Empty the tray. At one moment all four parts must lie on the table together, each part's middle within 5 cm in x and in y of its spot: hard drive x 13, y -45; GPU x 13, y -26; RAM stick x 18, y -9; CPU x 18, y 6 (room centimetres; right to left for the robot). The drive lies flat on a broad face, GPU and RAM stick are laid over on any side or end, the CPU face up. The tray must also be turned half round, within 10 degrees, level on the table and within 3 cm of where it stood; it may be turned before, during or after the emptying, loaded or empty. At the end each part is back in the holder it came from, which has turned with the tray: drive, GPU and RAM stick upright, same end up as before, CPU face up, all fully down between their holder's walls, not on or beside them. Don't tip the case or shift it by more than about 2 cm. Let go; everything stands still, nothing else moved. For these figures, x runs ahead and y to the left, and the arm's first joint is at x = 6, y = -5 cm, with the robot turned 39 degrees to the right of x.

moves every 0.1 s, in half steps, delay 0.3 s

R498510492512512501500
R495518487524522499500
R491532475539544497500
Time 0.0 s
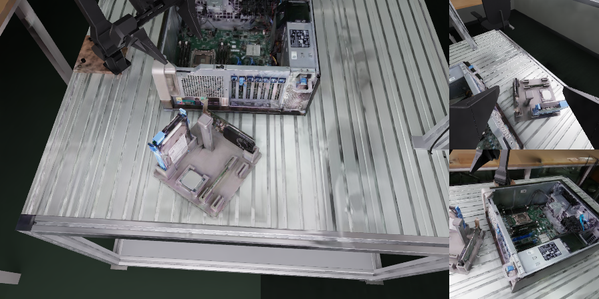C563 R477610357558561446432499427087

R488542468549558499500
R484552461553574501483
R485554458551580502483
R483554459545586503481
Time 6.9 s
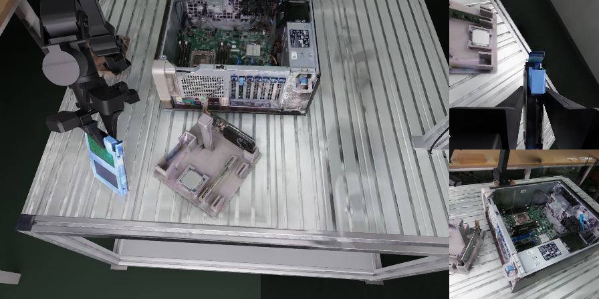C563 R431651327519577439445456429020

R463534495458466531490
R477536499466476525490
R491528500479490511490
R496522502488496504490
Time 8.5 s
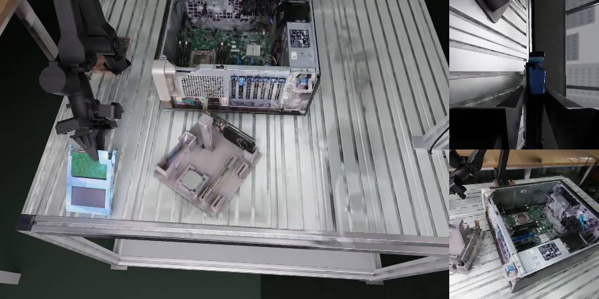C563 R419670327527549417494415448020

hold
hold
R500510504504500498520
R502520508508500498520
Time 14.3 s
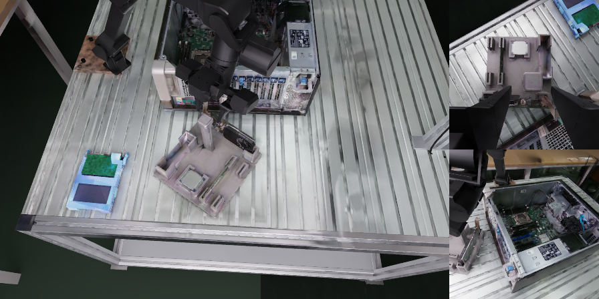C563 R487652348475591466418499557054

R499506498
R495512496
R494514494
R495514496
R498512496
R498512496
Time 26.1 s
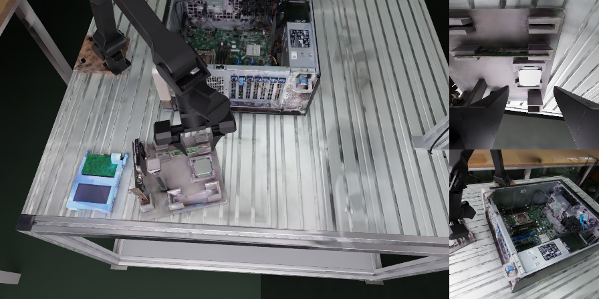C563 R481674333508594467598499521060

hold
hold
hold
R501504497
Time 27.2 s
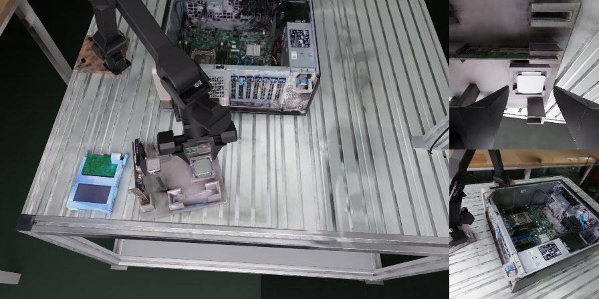C563 R482680331507594467598500521060

R501508497
R501510497
R501510497
R499510498
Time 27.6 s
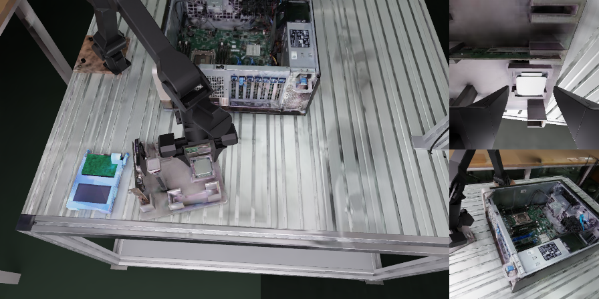C563 R482682330507594466598500521060

R501510497
R501510497
R501510497
R501508497
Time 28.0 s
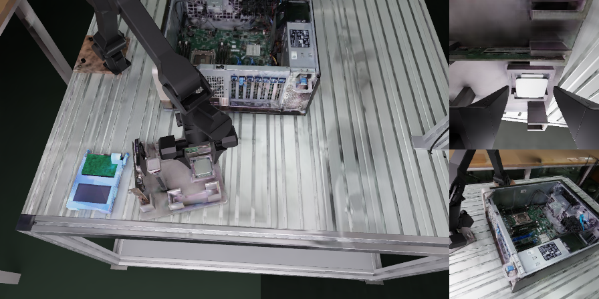C563 R482683329507594466598500521060

R499508498
hold
hold
R501502502498500501495
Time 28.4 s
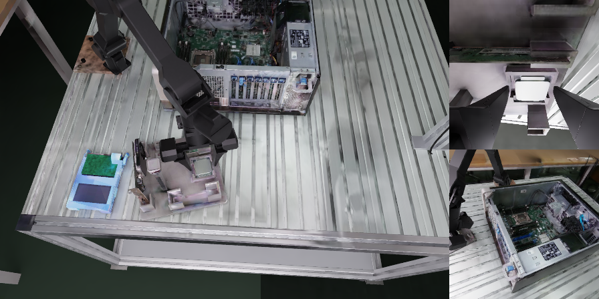C563 R483685329507594467598500521060

R501502502498500501495
R501500502500500500492
R499500498500500500492
R499500498500500500492
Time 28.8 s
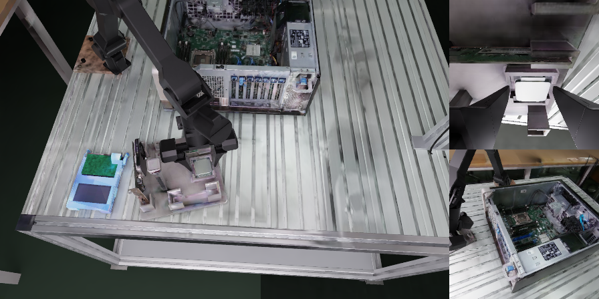C563 R483685329507594466598500522055

R500500500500500500492
R503500501500500500492
R500500500500500500492
R502500499500500500492
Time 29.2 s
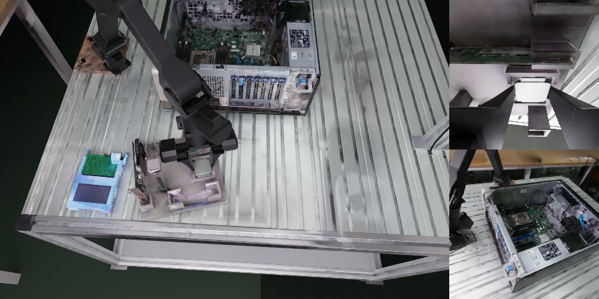C563 R482685329507594466598500521044

R500502500500500500495
R499498498500500500495
R500500500500500500506
R500502500
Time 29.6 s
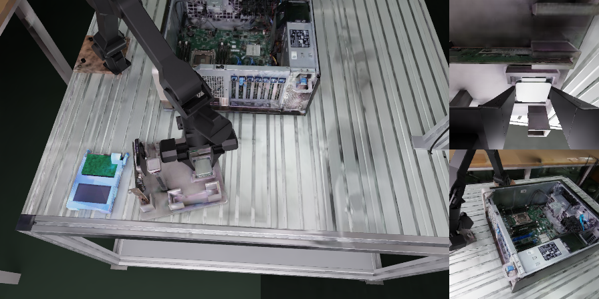C563 R483685329507594466598500521042

hold
hold
hold
R500480500
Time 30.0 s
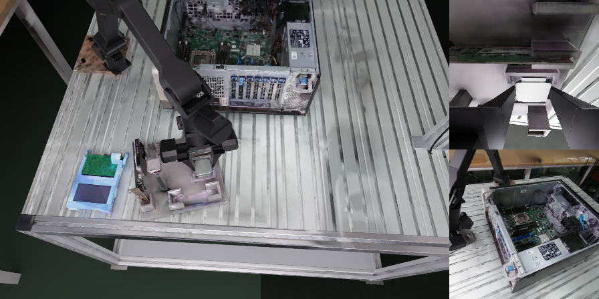C563 R483685329507594466598500521042

R501458502
R486436512503510496500
R473426521506520490500
R447420541511538483500
R430418555515552476500
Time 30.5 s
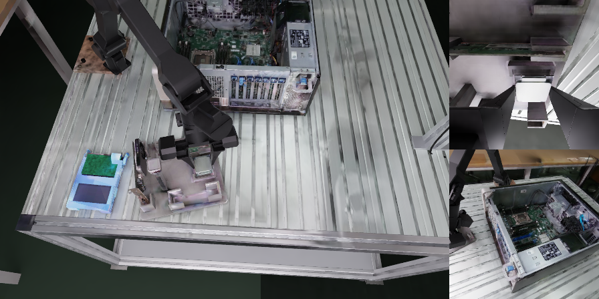C563 R482680329507594466598500521042

R419420565516556475500
R417422566515554476500
R417424571512546480500
R419426574509540484500
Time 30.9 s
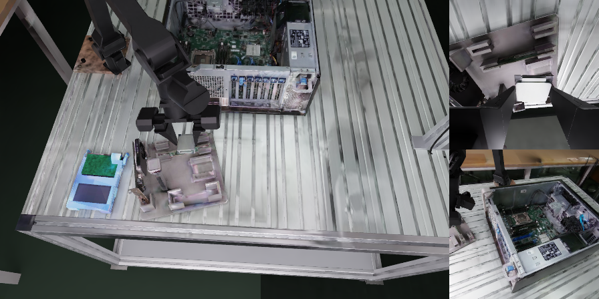C563 R471664337510595471599487492042

R421436582504526491500
R422446589503516496500
R426460600500500504500
R431472609498488510500
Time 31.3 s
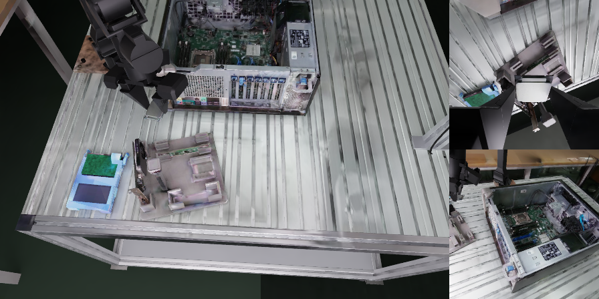C563 R455648352514596474589477462042

R445488619494466514500
R455496621490450512500
R474510622488430504500
R485520621487418498500
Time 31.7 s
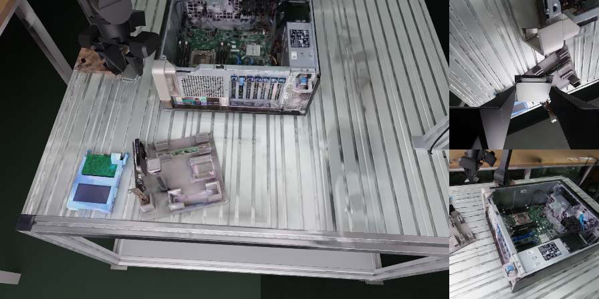C563 R441640372512596474591479465042

R495528607490412494500
R499530593492412493500
R501530579496412497500
R504526572498414501500
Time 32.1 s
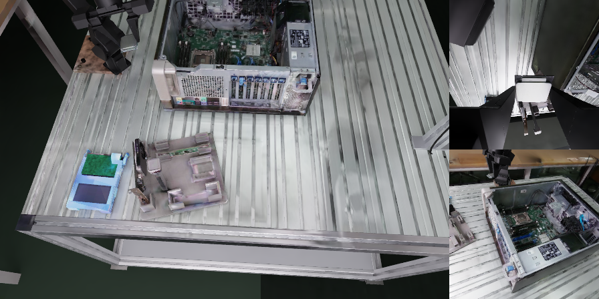C563 R436642397524594475597480515042

R502522564497418508500
R501522563495418512500
R500520561491420518500
R499520562486420521500
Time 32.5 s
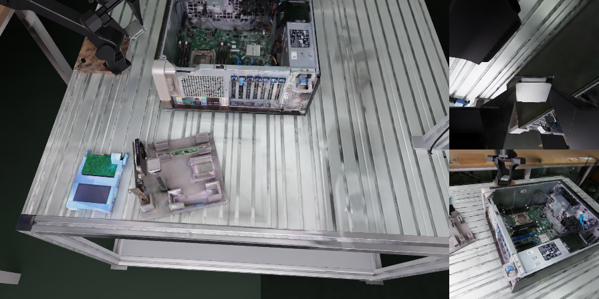C563 R436647414537593492569479569042

R500520561482426521500
R501522563476426519500
R502532572473432514500
R499542580472438510500
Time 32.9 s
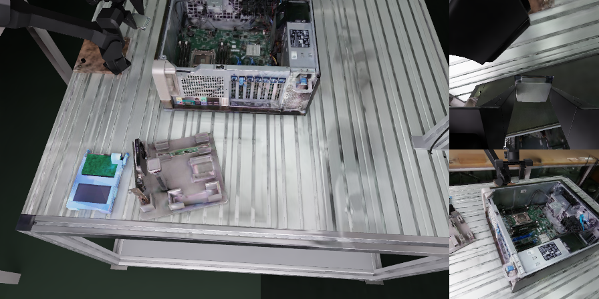C563 R436651427526597503523491597042

R508564584481468494500
R517582584492494481500
R529588564511524474500
R535582545524542472500
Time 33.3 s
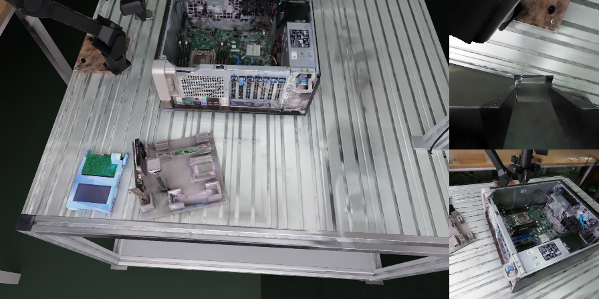C563 R436659442516598494479510597042

R530570523521538480500
R520560512516526487500
R511550503506512494500
R504542500
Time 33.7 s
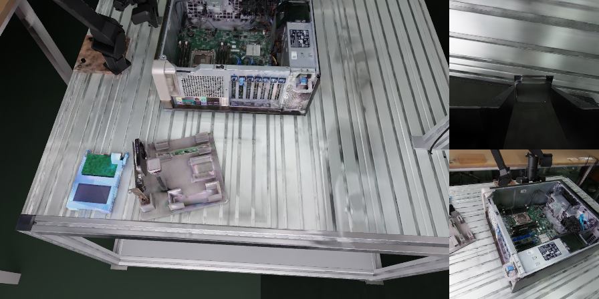C563 R442676454531595496497505600042

R500522500
R499508498
hold
hold
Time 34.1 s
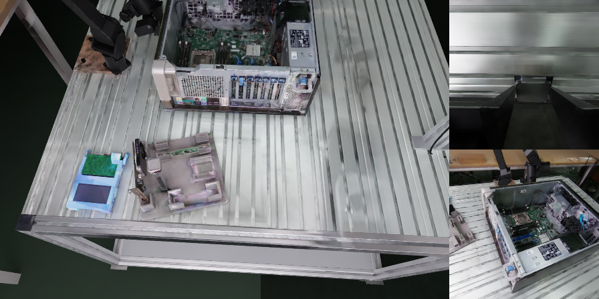C563 R444685455534594498505501600042

hold
R502504499
R502506499
R501508502
R500508500
R502508499
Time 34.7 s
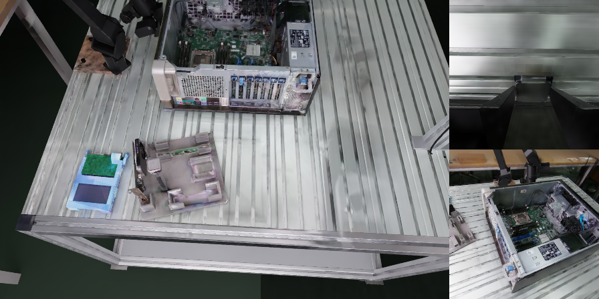C563 R444686454534594498505501600042

R502508499
R500508500
R499510498
R499508498
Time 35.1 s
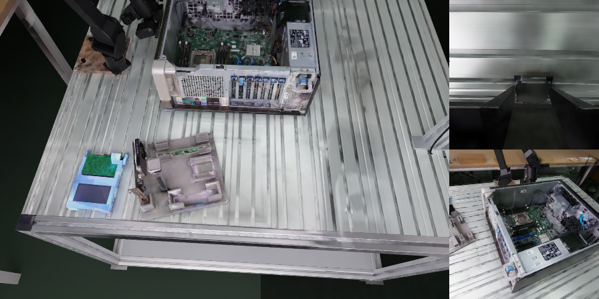C563 R444688454534594498505501600042

R500500500
hold
hold
R499498498
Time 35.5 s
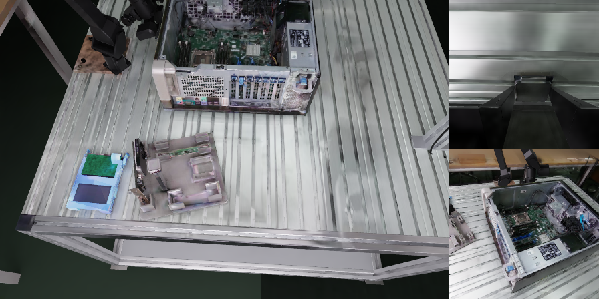C563 R444688454535594498505500600043

R497496499
hold
hold
R501498502502500499520
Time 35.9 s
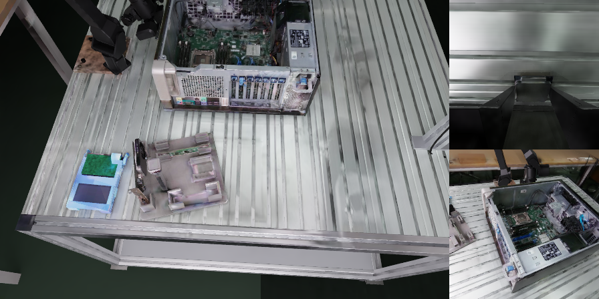C563 R444688454534594498505501600043

R503500501502500499520
R500500500500500500513
hold
hold
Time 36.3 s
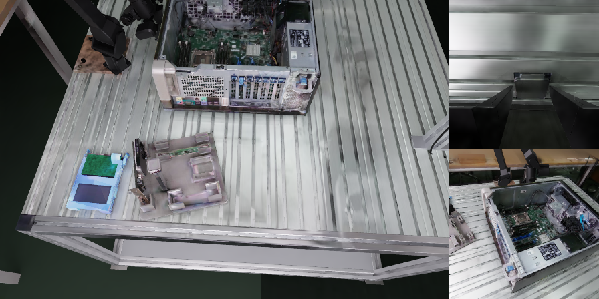C563 R444688454535594498505501600057

hold
hold
hold
hold
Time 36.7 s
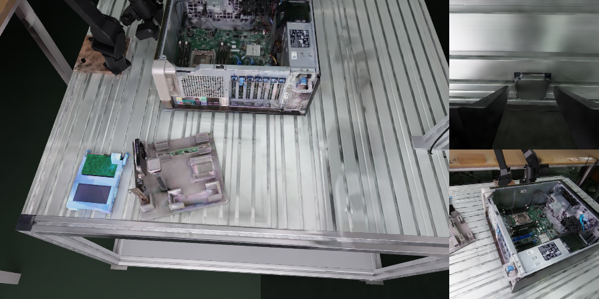C563 R443688454534594498505501600061

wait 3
R498484501
R495468503
R491454500
R488450499498498501500
R491434487488486507500
R492418477478474514500
R495402457478472518500
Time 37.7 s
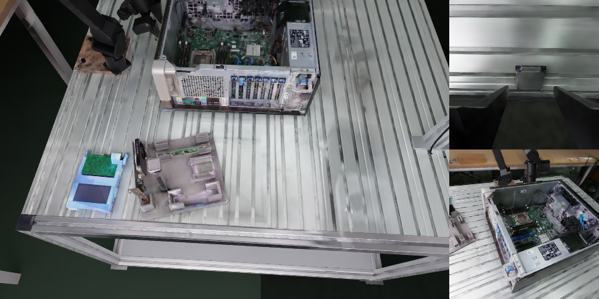C563 R442681454534594498504501600061

R497394447485478519500
R502396431504502507500
R504402421519522497500
R506418413529552482495
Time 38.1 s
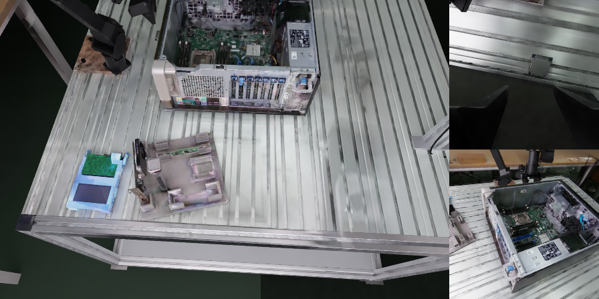C563 R441664449526596490489513599061

R508432412533568473495
R511450410524582474492
R515460413514584479500
R520468410502588490492
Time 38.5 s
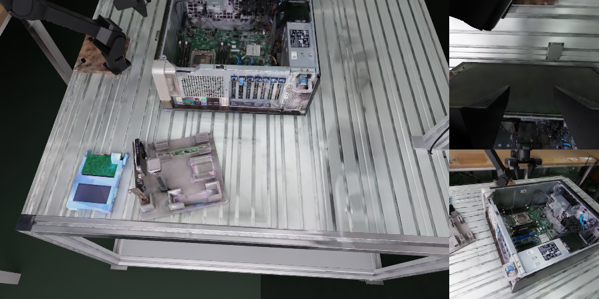C563 R443646432530595497511499599055

R525474406497590499500
R528482395494592510492
R528486386493596517500
R531490379496594518492
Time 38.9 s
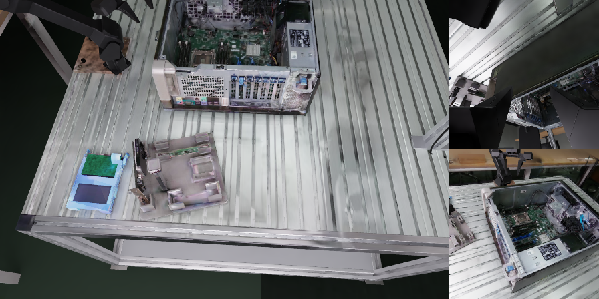C563 R446637414538591484565486575046

R531496379498592517500
R536506379504590512495
R539514382507588505500
R539530389517592493492
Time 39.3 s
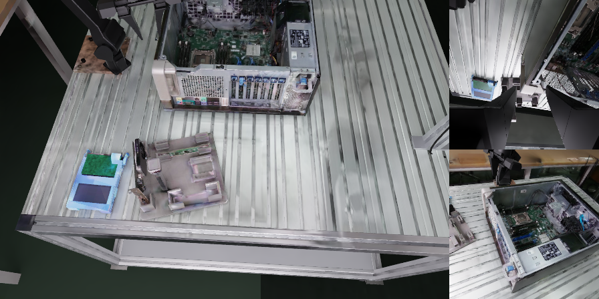C563 R452636390508594466598499520036

R541540397522594486495
R540550409527596479496
R541554415528596476500
R542562421525594480500
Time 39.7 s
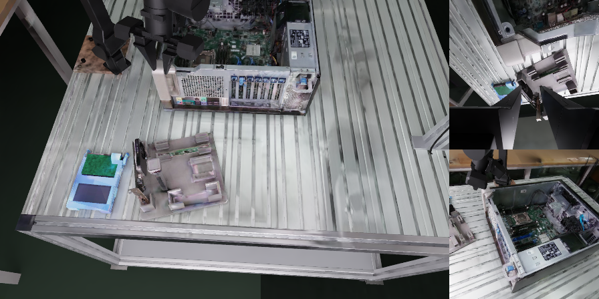C563 R460640366486596476590502457026

R544570420523594488508
R552582441499566514500
R560590459479540541500
R549580481472510549500
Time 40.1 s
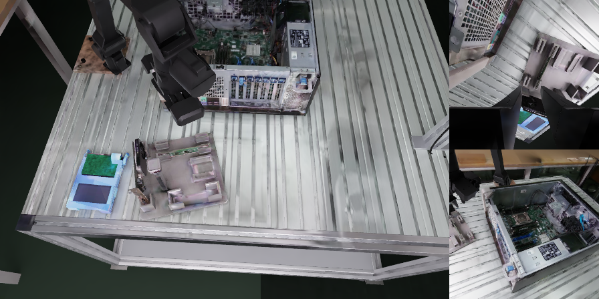C563 R467653349492600501544505410023

R530566489475496543500
R505550493490494528500
R494540492500500513500
R491522496504504503500
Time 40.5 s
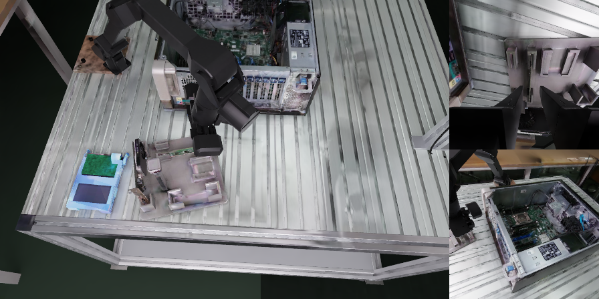C563 R478670342469595493521499402023

R495506498
R501500502
hold
hold
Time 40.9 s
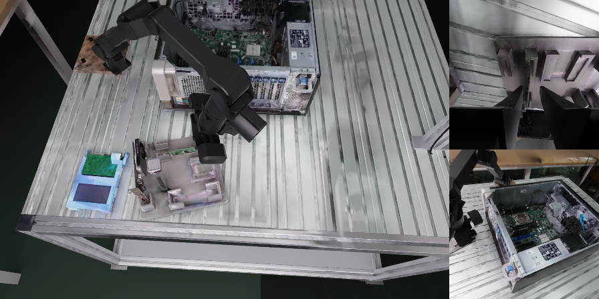C563 R477676341460591491521500402023

hold
R498506501
R493510499
R492512497
R492512497
R495512498
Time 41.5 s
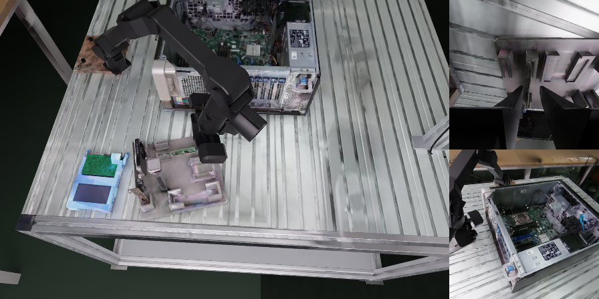C563 R477677342460591491522500402023

R495510498
R497506499
R496504500
R496506500
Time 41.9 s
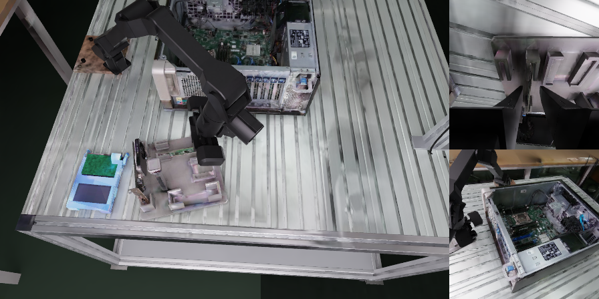C563 R476679341461591491522500402023

R497508499
R495508498
R496508500
R495508498
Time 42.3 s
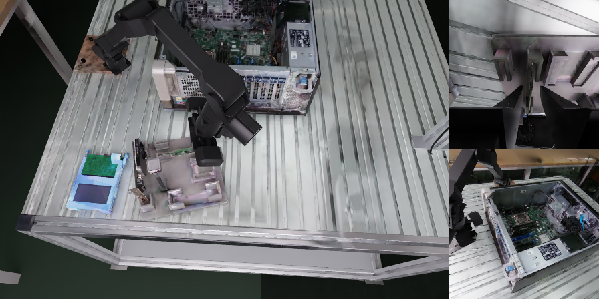C563 R475680341460591491522500402023

R497508499
R496508497
R496508500
R495508498
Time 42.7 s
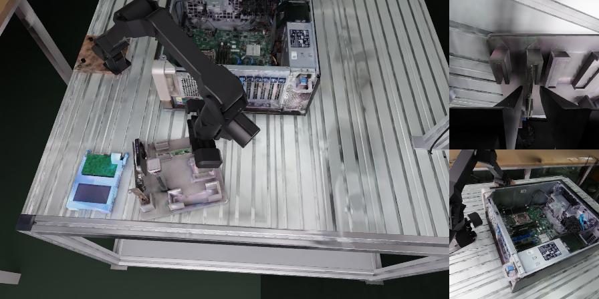C563 R474682341461591491522500402023

R496506500
hold
R500500500499500503492
R500500500499500503492
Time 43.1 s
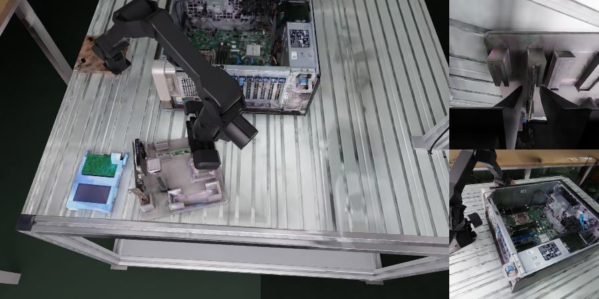C563 R473684341460591491522500402023

R500500500500500500489
R500500500500500500493
R498500501500500500495
hold
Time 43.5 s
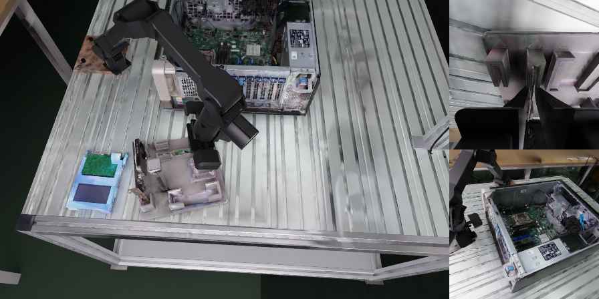C563 R473684341460591491522500402010

hold
hold
R501500497500500500496
hold
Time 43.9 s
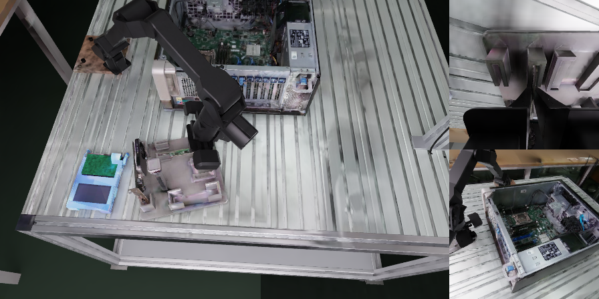C563 R473684341460591491522500402002

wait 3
R500482500
R499464503
R498446501499502498499
R498440501500506496499
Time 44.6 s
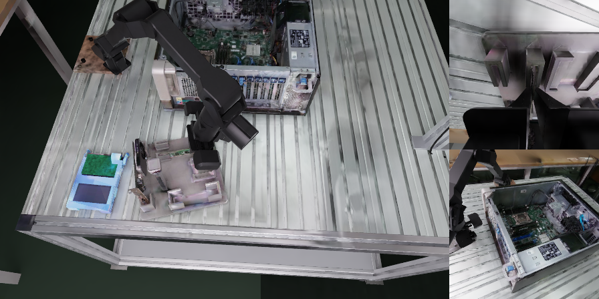C563 R473683341460591491522500402002

R481440515503536480499
R464442526507566467499
R446448540513586464499
R438456546514590466499
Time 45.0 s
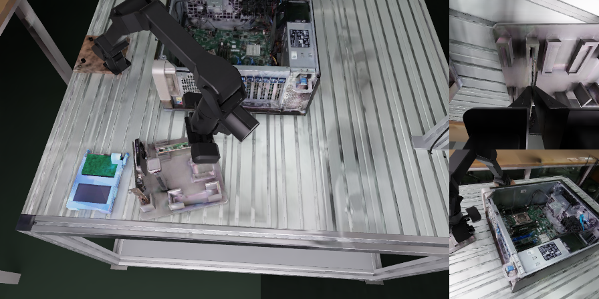C563 R472673341462592493517500402002

R424474561520592474499
R413488571525592480499
R412504578531590486499
R414510577535590488499
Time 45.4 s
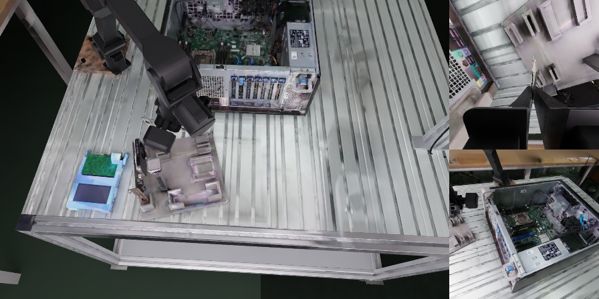C563 R461663349487598516461509408002

R421516578536590490499
R423518577535592493499
R429526580524578494499
R435534586513566495499
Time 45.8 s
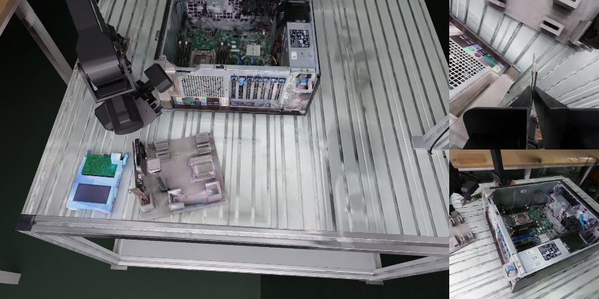C563 R443664365513592536417530453002

R461540593508562507499
R484540599511566517499
R501548570510548515499
R501554536507528510499
